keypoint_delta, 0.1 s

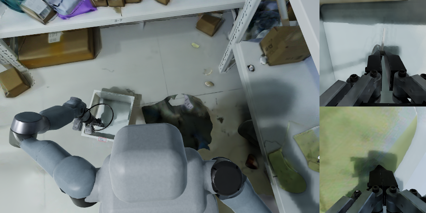R 769 1191 183, 30 78 55, 36 -62 69, 0. L -354 1506 384, 32 95 -6, -93 32 17, 7. Camera 1554, -1 95 32, 100 1 0

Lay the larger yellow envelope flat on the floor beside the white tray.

R484503532498502499498502499 L500500500506498499494502501
